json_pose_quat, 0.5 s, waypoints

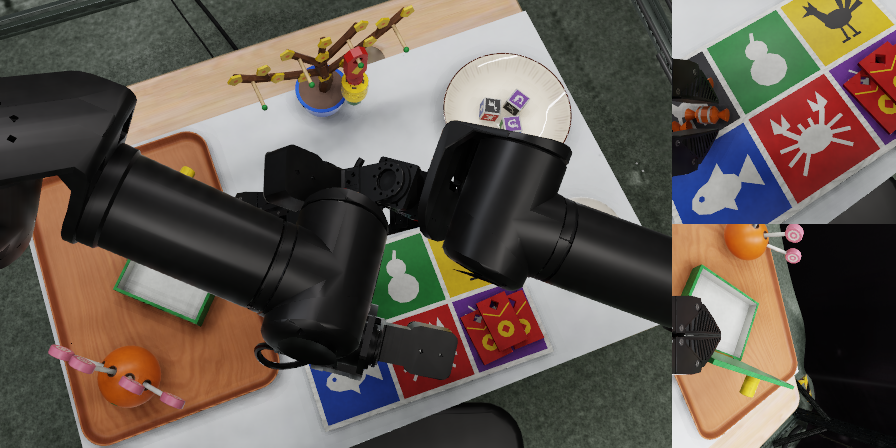R 354 165 135, 2 79 -62, 100 -2 0, 0. L 254 21 34, 24 -6 -97, -94 25 -25, 25. Camera 150 39 877, 26 0 -96, -1 -100 0
{"right": {"position": [0.354, 0.165, 0.135], "rotation": [0.306, -0.641, -0.630, -0.313], "gripper": 0.000}, "left": {"position": [0.254, 0.021, 0.034], "rotation": [0.078, -0.605, 0.786, -0.099], "gripper": 0.025}}

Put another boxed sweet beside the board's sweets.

{"right": {"rotation": [0.307, -0.642, -0.630, -0.313]}, "left": {"position": [0.249, 0.060, 0.091], "rotation": [0.003, -0.597, 0.790, -0.142]}}
